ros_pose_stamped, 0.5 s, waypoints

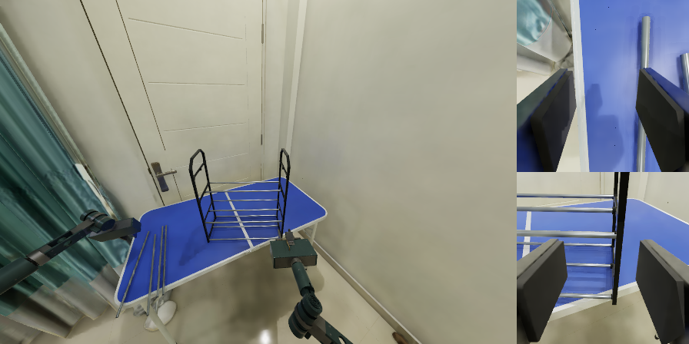R 534 -112 190, 96 8 -26, 8 -100 -1, 40. L 600 670 79, 39 17 -90, 39 -92 0, 34. Base. Camera 99 -1 730, 88 0 -47, 0 -100 0
right_pose: {position: {x: 0.5341, y: -0.1123, z: 0.1895}, orientation: {x: -0.794, y: -0.028, z: -0.606, w: 0.028}}
right_gripper: {position: 0.0397}
left_pose: {position: {x: 0.6005, y: 0.6703, z: 0.0792}, orientation: {x: -0.956, y: -0.194, z: -0.214, w: 0.043}}
left_gripper: {position: 0.0342}
base: {forward: 0.0000, left: 0.0000, turn_left: 0.000}

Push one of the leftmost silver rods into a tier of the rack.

right_pose: {position: {x: 0.5341, y: -0.1125, z: 0.1895}, orientation: {x: -0.795, y: -0.028, z: -0.606, w: 0.028}}
right_gripper: {position: 0.0404}
left_pose: {position: {x: 0.6007, y: 0.6703, z: 0.0793}, orientation: {x: -0.956, y: -0.194, z: -0.215, w: 0.043}}
left_gripper: {position: 0.0324}
base: {forward: 0.0180, left: 0.0058, turn_left: -0.029}
